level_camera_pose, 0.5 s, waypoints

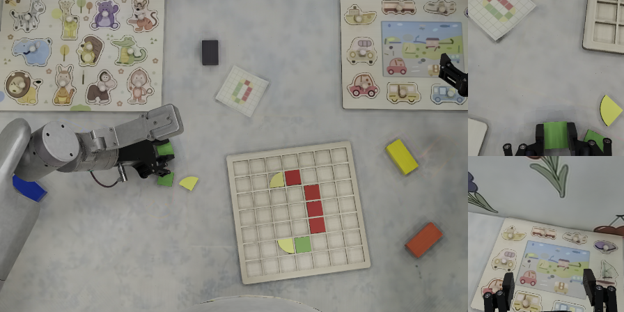R 352 817 304, -20 55 81, 97 1 24, 71. L -123 985 199, 54 82 19, 33 0 -95, 23. Camera 1019, 0 98 19, 100 0 0
R588704326480555581597501524071 L469746300554582519533500405023

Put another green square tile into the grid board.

L494741283556582513523500403019
